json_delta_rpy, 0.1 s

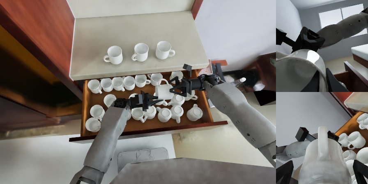R 442 -134 292, -2 100 -3, 68 -1 -73, 88. L 392 -86 272, -7 -95 31, -98 1 -21, 10. Base. Head -6 66. Camera 166 53 897, 40 -4 -91, -10 -99 0

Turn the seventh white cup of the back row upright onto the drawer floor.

{"right": {"grip": 1.00}, "left": {"position": {"x": 0.1, "y": 0.0, "z": 1.2}, "grip": 0.00}}
